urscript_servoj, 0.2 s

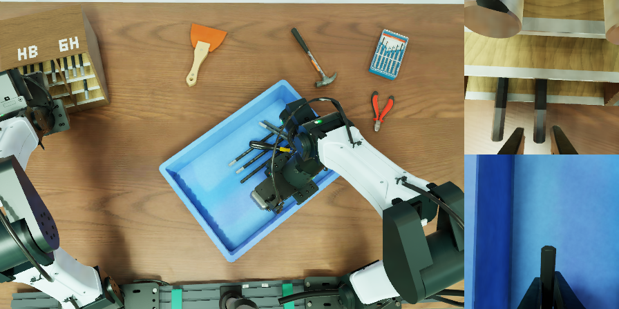R joints 23 96 57 -59 -26 -107, 206 -92 70, -26 33 -91, 80 59 -2, 7. L joints 20 106 62 -16 5 6, 407 398 58, 48 12 -87, 25 -97 0, 18. Camera 30 30 885, 32 -4 -95, -3 -100 3
servoj([0.3938, 1.6822, 1.0020, -1.0243, -0.4606, -1.8656]) # right
rq_move(236) # right
servoj([0.3516, 1.8476, 1.0801, -0.2715, 0.0896, 0.1002]) # left
rq_move(209) # left

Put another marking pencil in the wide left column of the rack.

servoj([0.4853, 1.6325, 0.9727, -0.9950, -0.5267, -1.7568]) # right
rq_move(255) # right
servoj([0.3472, 1.8459, 1.0736, -0.2728, 0.0819, 0.0943]) # left
rq_move(212) # left
